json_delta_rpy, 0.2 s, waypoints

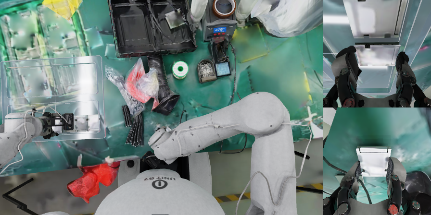R 184 -13 26, 0 0 -100, 69 72 0, 51. L 237 481 27, 0 0 -100, -100 -4 0, 70. Camera 287 -13 977, 3 2 -100, -1 -100 -2

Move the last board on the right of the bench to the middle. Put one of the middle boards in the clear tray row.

{"right": {"position": {"x": -0.1, "y": -1.2, "z": -5.0}, "rotation": {"roll": -0.1, "pitch": 0.1, "yaw": -0.2}, "grip": 0.09}, "left": {"position": {"x": -0.2, "y": -0.1, "z": -4.0}, "rotation": {"roll": -0.1, "pitch": 0.1, "yaw": 0.0}, "grip": 0.25}}
